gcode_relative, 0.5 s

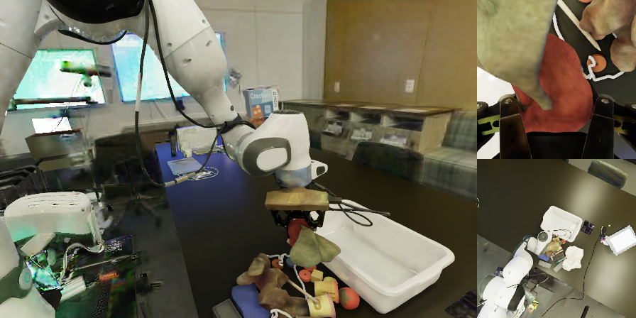R 637 9 147, 13 1 -99, -77 63 -9, 56. Camera 290 -446 557, 35 88 -31, 92 -38 -6

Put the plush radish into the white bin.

G91 G1 X69.7 Y5.6 Z10.4 A-0.1 B-4.9 C1.6 S16.3
